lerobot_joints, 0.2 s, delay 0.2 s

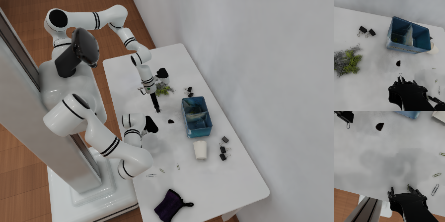R joints 29 95 -152 -107 39 76 65, 166 -164 15, -1 4 -100, 28 -96 -4, 62. L joints -69 -93 156 82 -68 -50 -75, 331 12 88, 14 -26 -96, -9 -96 25, 8. Camera 129 -678 1088, 20 54 -82, 94 -34 0
{"right_j1.pos": 29.0, "right_j2.pos": 94.7, "right_j3.pos": -151.9, "right_j4.pos": -107.0, "right_j5.pos": 39.0, "right_j6.pos": 76.4, "right_j7.pos": 64.6, "right_grip.pos": 100, "left_j1.pos": -69.2, "left_j2.pos": -93.4, "left_j3.pos": 155.9, "left_j4.pos": 81.7, "left_j5.pos": -68.4, "left_j6.pos": -50.4, "left_j7.pos": -75.0, "left_grip.pos": 14}

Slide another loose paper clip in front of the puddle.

{"right_j1.pos": 27.9, "right_j2.pos": 103.8, "right_j3.pos": -147.8, "right_j4.pos": -104.6, "right_j5.pos": 34.7, "right_j6.pos": 83.2, "right_j7.pos": 80.9, "right_grip.pos": 100, "left_j1.pos": -66.7, "left_j2.pos": -87.7, "left_j3.pos": 154.5, "left_j4.pos": 82.5, "left_j5.pos": -66.9, "left_j6.pos": -45.2, "left_j7.pos": -70.2, "left_grip.pos": 0}
